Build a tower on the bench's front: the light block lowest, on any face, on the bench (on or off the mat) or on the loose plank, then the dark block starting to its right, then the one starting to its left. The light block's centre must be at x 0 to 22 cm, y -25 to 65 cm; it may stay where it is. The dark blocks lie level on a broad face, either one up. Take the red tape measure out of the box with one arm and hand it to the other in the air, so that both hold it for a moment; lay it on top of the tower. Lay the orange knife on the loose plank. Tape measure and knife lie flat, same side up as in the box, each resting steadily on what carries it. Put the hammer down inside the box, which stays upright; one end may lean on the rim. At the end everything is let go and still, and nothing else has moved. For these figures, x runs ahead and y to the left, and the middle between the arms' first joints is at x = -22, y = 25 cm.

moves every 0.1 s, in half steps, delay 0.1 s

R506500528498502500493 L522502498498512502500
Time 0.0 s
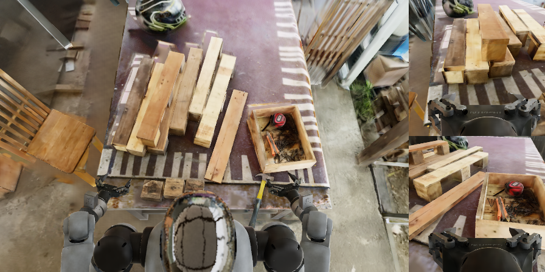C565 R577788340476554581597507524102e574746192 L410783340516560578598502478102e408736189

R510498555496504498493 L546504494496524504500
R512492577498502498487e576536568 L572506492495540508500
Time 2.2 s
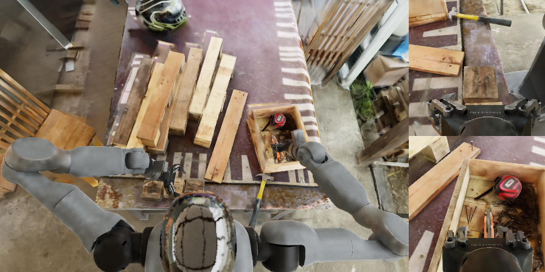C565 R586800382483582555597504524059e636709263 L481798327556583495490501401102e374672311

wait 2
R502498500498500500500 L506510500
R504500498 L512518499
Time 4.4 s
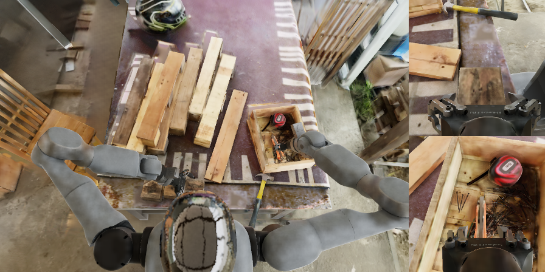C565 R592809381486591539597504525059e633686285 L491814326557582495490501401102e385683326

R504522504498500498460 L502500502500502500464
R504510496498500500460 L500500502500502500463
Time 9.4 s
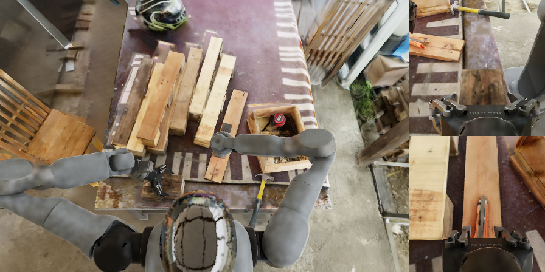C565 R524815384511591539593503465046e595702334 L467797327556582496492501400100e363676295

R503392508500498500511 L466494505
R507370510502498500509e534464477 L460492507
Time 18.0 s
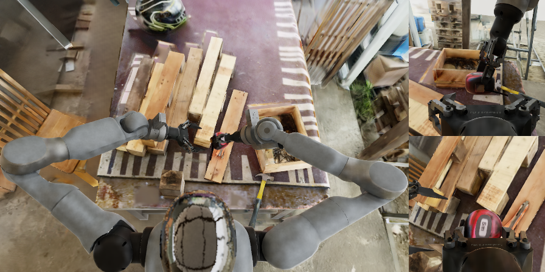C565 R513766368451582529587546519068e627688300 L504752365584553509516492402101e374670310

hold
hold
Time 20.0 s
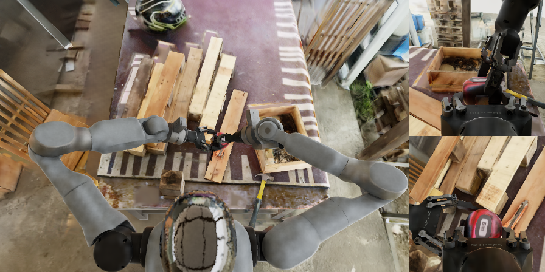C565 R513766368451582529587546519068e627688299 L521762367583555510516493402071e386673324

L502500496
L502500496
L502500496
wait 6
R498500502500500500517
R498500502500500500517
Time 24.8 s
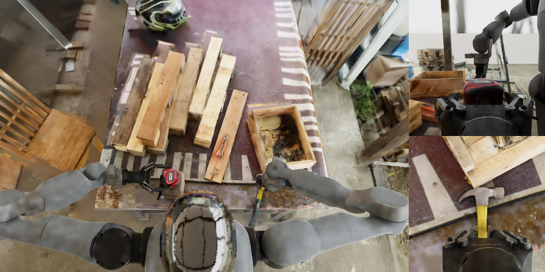C565 R568823328502600506591501459019e634700281 L469767327599513503503497400088e354693277

R502502500500502500489
R502502500500502500489
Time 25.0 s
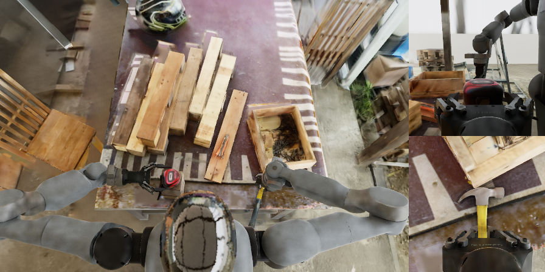C565 R568823328502600506591501459019e634700281 L469767327599513503503497400089e354693278

R494478500 L486500499
R484456501 L472498498
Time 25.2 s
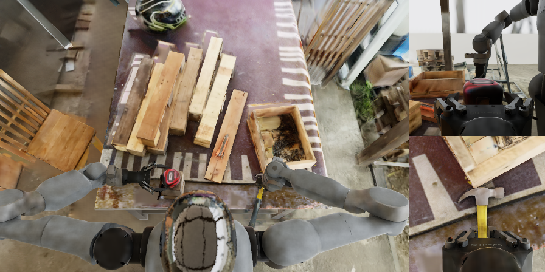C565 R568822328502600506591500458019e634700281 L469767327599513503503497400089e354694277

R481416508502490502490 L456494503500500500508
R487392509502484502490 L448492504500500500508
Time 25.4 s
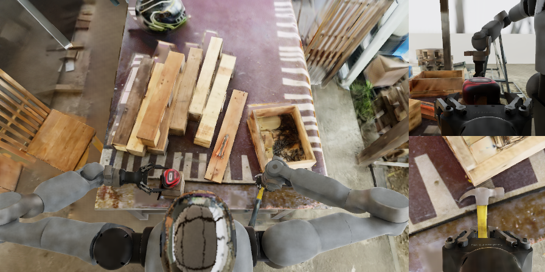C565 R567817327502600504591500459019e635699280 L465766326599513502502497400090e354694274

R491372513504482502490 L438488507500498500511
R491362515506480502490 L432484505502498500507
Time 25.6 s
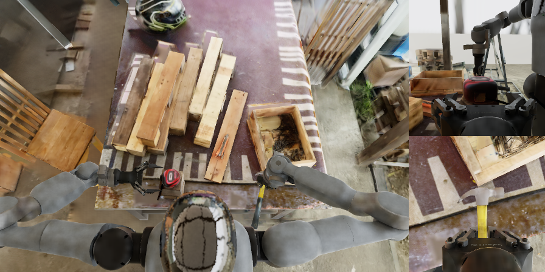C565 R566806326502600504593500464019e636697276 L460765326599513502502497400096e353694271

R509394562506470500490 L438482507
R526434602506460500490 L448482508
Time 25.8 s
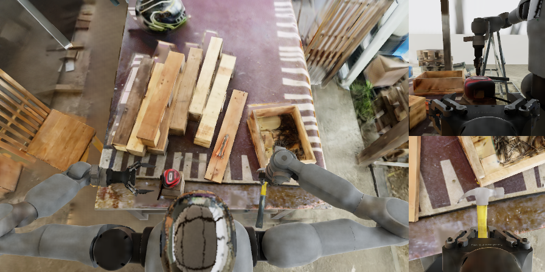C565 R566793328501600504596500473019e636695274 L453764326599513502502497400101e353695266

R529468592504474500490e494500533 L462484507
R519488561504488500490e494484527 L470486504
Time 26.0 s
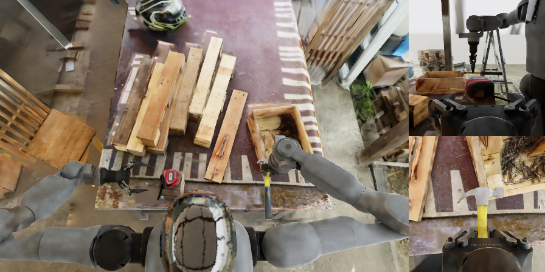C565 R569788337500600506599500487019e635694277 L448762327599513502503497400101e353696262

R508500531500492500490 L484492503
R510496523500494500490 L494496504
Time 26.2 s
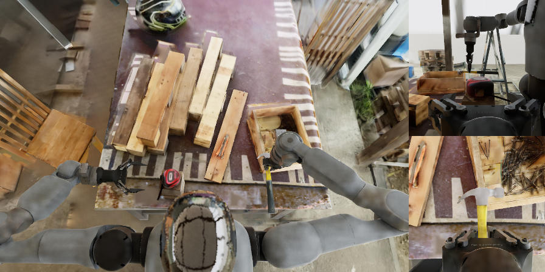C565 R569788342500600506600501490019e635691279 L446761327599513503503497400101e352696260

R514492531502490500490
R523492538502488498490
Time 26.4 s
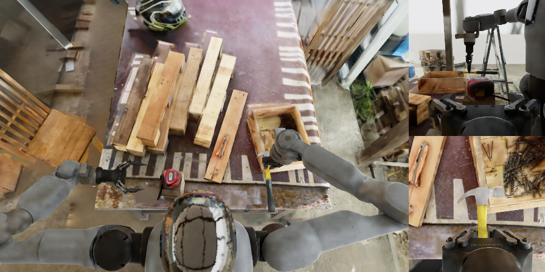C565 R568789343498600505600503493019e632681283 L445761327599513503503497400101e352696260

R536492549502486494490e415330563
R543492557503486492490
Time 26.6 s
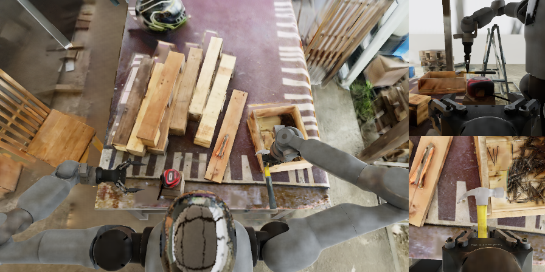C565 R569789347496600505600504499018e626665289 L445761327599513503503497400101e352696260

R537494563502482494490
R531496570500480496490e389410573
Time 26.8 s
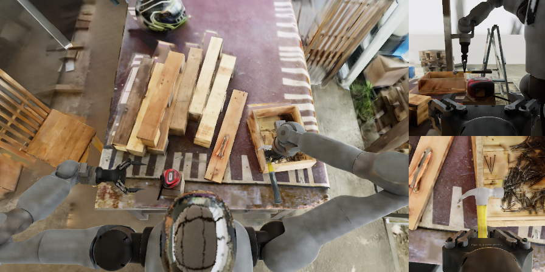C565 R572788352497600506600503505018e617653295 L445761327599513503503498400101e352696260

R541496587502476494490
R544498597504472496490
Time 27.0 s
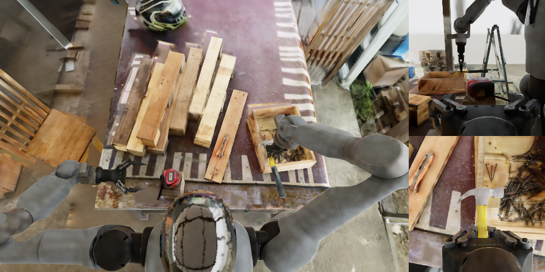C565 R575788359497600505599502514018e607645303 L445761327599513503503498400101e352696260

R546500607502468498490e421496572
R547500619502464498490e437520573
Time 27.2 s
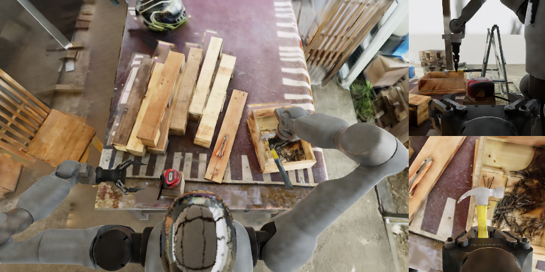C565 R578789368496600505597502525018e599644310 L445761327599513503503498400101e352696260

R550500629504462496490
R544500629504464498490
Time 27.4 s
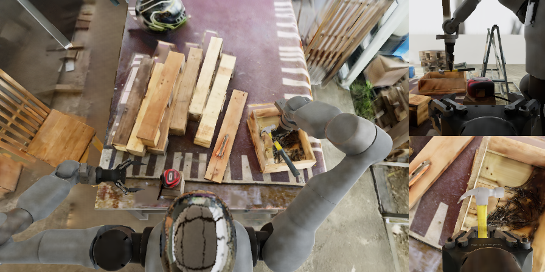C565 R583789379496600504592502539019e593646317 L445761327599513503503498400101e352696260

R532498608502472500490
R527496588504478500490e450534552
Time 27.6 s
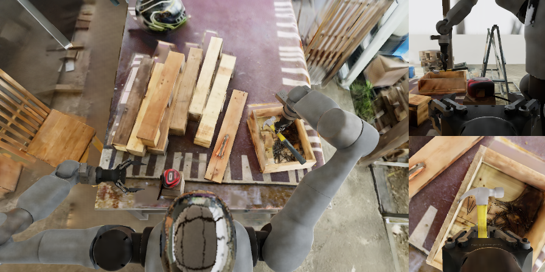C565 R587790390496600504586502551019e590651323 L445761327599513503503498400101e352696260

R514496551504488498490e462514531
R512494519
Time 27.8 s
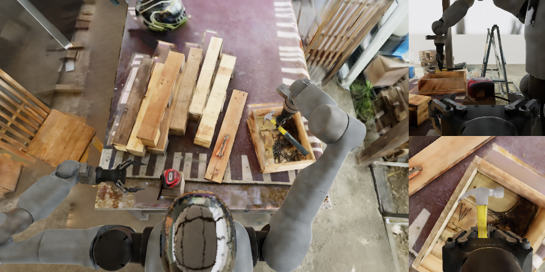C565 R589790398495600504582502557019e586654328 L445761327599513503503498400101e352696260

R502496504
R500496506
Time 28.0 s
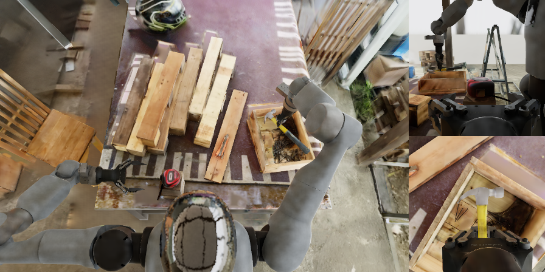C565 R590789398496600504582501557019e585655328 L445761327599513503503498400101e352696260

R500496506
R500496504
R498498502
R498498502
R498498502
hold
R496526504
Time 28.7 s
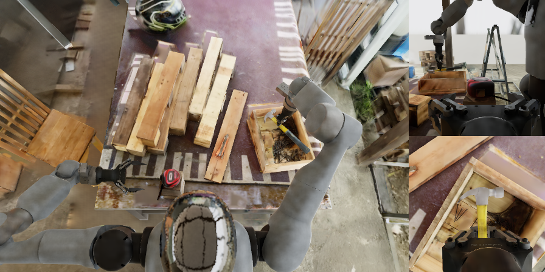C565 R590789399496600505582500557019e585655329 L445761327599513503503498400101e352696260

R495554508500500504490
R494582502
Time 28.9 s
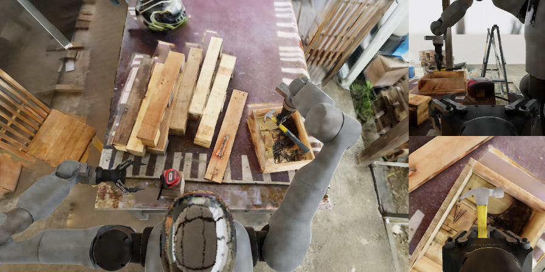C565 R590792400496600505582500557019e585657330 L445761327599513503503498400101e352696260

R500592498e489558533
R502574498e482546527
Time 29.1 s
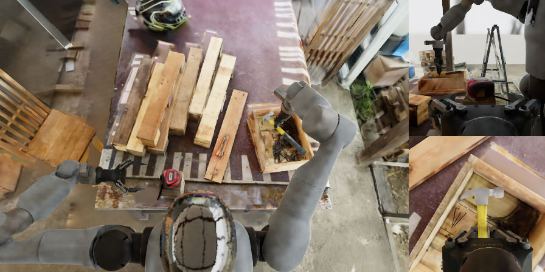C565 R589800400494600505582502557019e585662332 L445761327599513503503498400101e352696260

R506554496
R506538502
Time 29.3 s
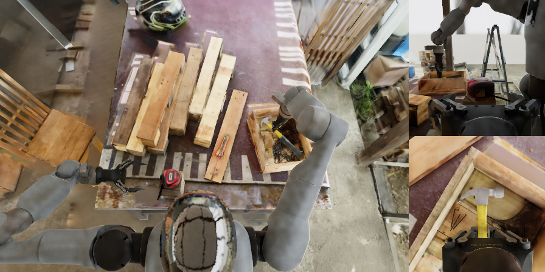C565 R589807400494600505582502557019e583666335 L445761327599513503503498400101e352696260

R502534500
R498520500500500500519
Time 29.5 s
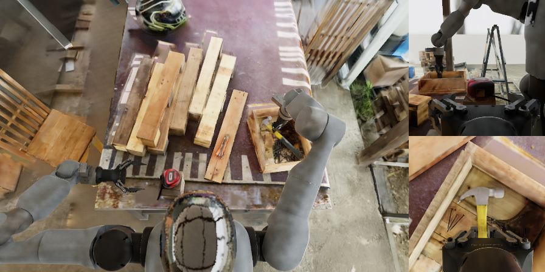C565 R589811400495600505582502557019e583669336 L445761327599513503503498400101e352696260

R498508500500500500519
R500502500500500500515
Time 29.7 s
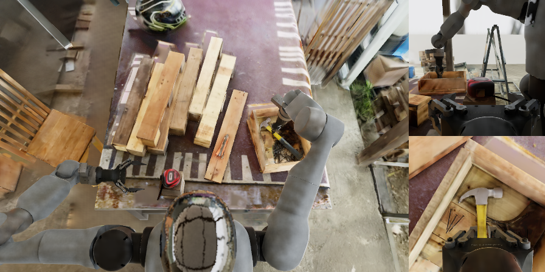C565 R589812400495600505582502557027e583670336 L445761327599513503503498400101e352696260

R500504498
R500504498
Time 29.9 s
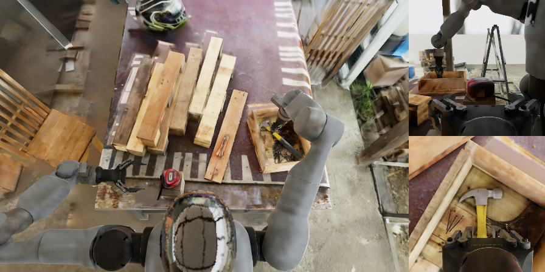C565 R589812400495600505582501557036e583670336 L445761327599513503503498400101e352696260

R502504498
R502504498
R502480498
R502456498
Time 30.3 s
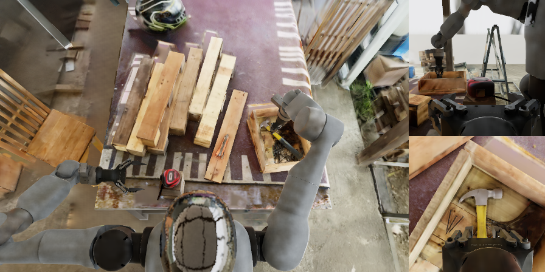C565 R589812400495600505582502557036e583669336 L445761327599513503503498400101e352696260

R508426493513500509500
R513412483523500518500
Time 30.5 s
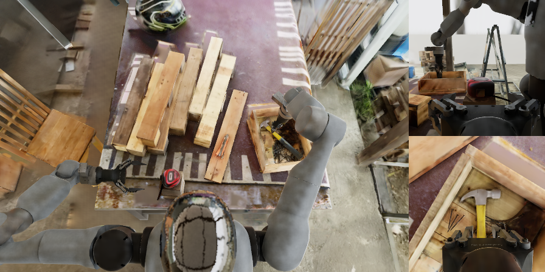C565 R589806401493600507582501558036e584665334 L445761327599513503503498400101e352696260

R522410470528502522500
R516414469528500524500
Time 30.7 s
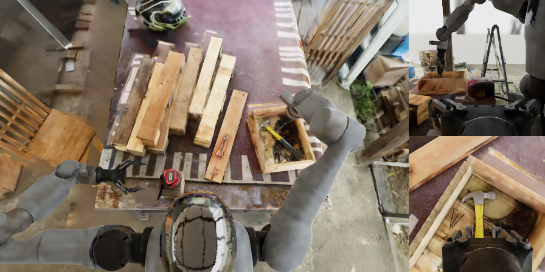C565 R591797400487598517582501558036e591657326 L445761327599513503503498400101e352696260

R510434471522500520500e592472399
R508452477517502517500e581494411
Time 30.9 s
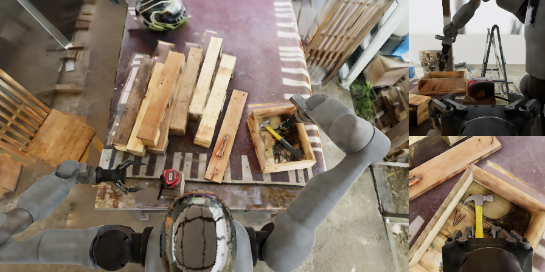C565 R593789398479594526581502558036e600652316 L445761327599513503503498400101e352696260

R495474490509502511500
R496490496
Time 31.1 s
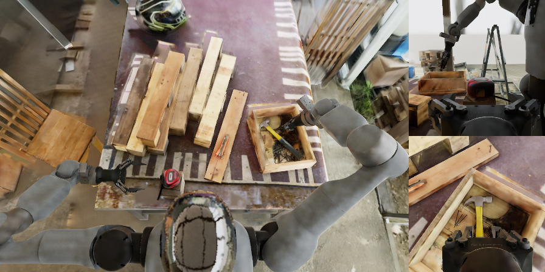C565 R593785396475592531582503557036e607651309 L445761327599513503503498400101e352696260

R496498498
hold
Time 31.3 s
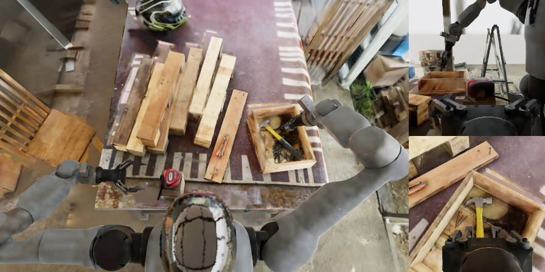C565 R593784396474591532582503557036e608651307 L445761327599513503503498400101e352696260

hold
hold
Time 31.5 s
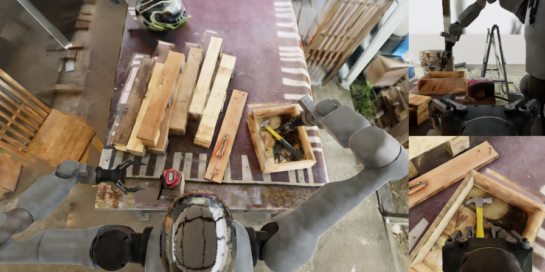C565 R593784396474591532582503557036e608651307 L445761327599513503503498400101e352696260

hold
hold
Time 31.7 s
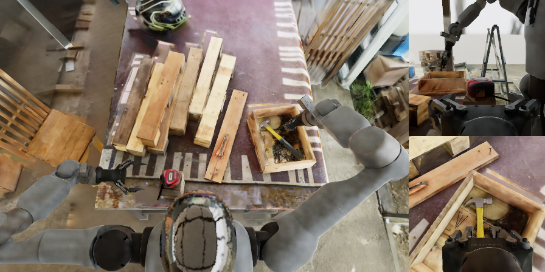C565 R593784396474591532582503557036e608651307 L445760327599513503503498400101e352696260

hold
hold
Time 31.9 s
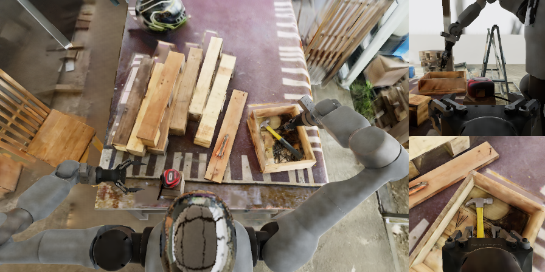C565 R593784396474591531582503557036e608651307 L445760327599513503503498400101e352696260

hold
hold
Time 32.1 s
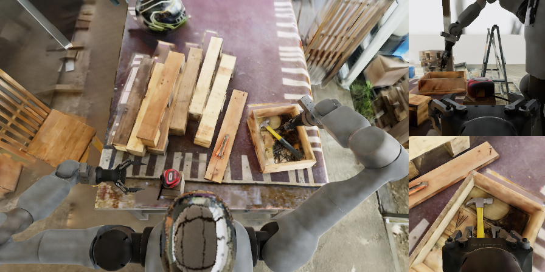C565 R593784396474591531582503557036e608651307 L445760327599513503503498400101e352696260

hold
hold
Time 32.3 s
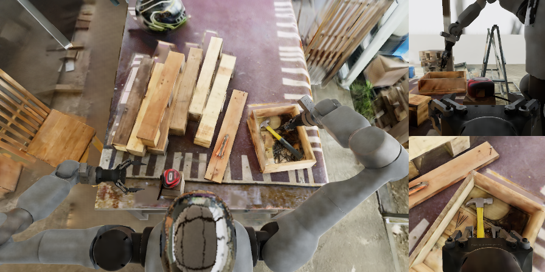C565 R593784396474591531582503557036e608651307 L445760327599513503503498400101e352696260

done
